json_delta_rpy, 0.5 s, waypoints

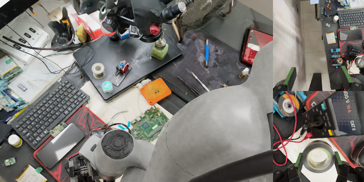R 311 -41 50, 10 15 -98, 84 -54 0, 69. L 347 236 387, 47 3 -88, 0 -100 -3, 91. Camera 136 -3 958, 31 -32 -89, -72 -70 0

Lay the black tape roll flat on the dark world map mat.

{"right": {"position": {"x": -2.0, "y": -1.4, "z": 16.3}, "rotation": {"roll": -0.1, "pitch": 0.2, "yaw": -0.1}, "grip": 0.32}}
